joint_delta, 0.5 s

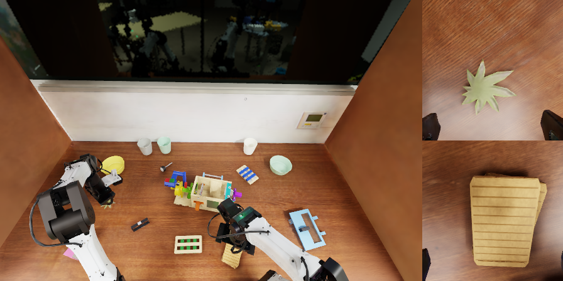R joints 33 71 42 -59 0 51, 160 -146 80, 3 2 -100, -32 -95 -3, 93. L joints 25 120 93 -62 -1 64, 359 426 57, -1 0 -100, -62 -79 0, 75. Camera -57 -32 886, 69 -3 -73, -1 -100 3

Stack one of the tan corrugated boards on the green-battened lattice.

R504507478509500504501 L500500500500500500499
